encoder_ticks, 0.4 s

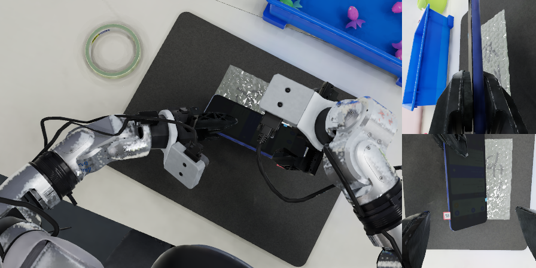R joints -85 -36 55 3 13 63 71, 297 -9 156, -2 39 -92, 100 2 -2, 83. L joints -12 43 -19 -2 27 -26 -22, 278 72 78, 56 -75 -36, -57 -2 -82, 9. Camera 98 25 990, 16 8 -98, 46 -89 0
1075,1640,2669,2086,2195,2765,2860,83,1915,2540,1837,2029,2360,1751,1803,9

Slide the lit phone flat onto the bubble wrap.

1102,1662,2671,2088,2189,2764,2828,83,1899,2455,1824,2167,2777,1680,2265,0
